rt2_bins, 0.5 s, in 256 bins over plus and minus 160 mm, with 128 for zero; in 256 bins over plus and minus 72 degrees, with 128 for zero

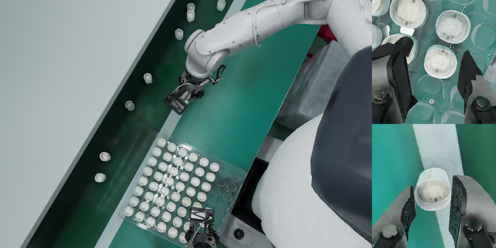R 393 -134 60, 6 33 -94, 98 -21 -1, 28. L 147 206 65, 17 -47 -87, -93 -37 2, 34. Camera 266 103 1011, 9 -16 -98, -88 -48 0

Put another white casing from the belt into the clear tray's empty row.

0 68 193 164 127 128 133 255 225 139 147 132 132 171 185
